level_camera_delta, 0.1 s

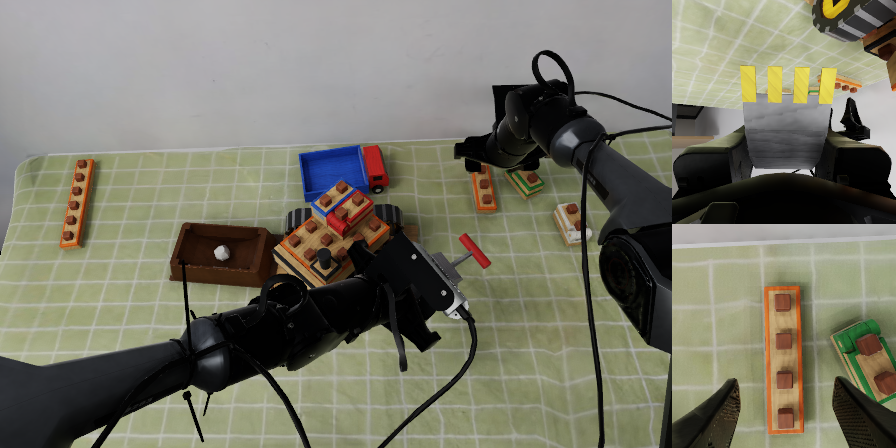R 221 637 514, 0 93 36, 100 1 -2, 57. L 82 552 266, 66 59 47, -55 -6 84, 41. Camera 711, -4 84 54, 100 5 0

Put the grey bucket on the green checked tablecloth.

R501502500499500499500 L530527491502505492486
